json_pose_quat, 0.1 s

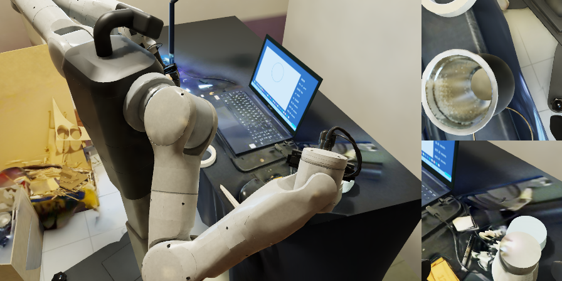R 251 -410 253, 76 29 -59, 37 -93 2, 82. L 268 197 157, 10 -32 -94, -70 65 -30, 82. Camera -342 -614 853, 53 51 -68, 69 -72 0
{"right": {"position": [0.251, -0.410, 0.253], "rotation": [0.077, -0.873, -0.173, -0.448], "gripper": 0.082}, "left": {"position": [0.268, 0.197, 0.157], "rotation": [0.017, 0.384, -0.907, 0.171], "gripper": 0.082}}

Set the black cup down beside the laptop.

{"left": {"position": [0.268, 0.196, 0.155], "rotation": [0.018, 0.383, -0.908, 0.170], "gripper": 0.079}}
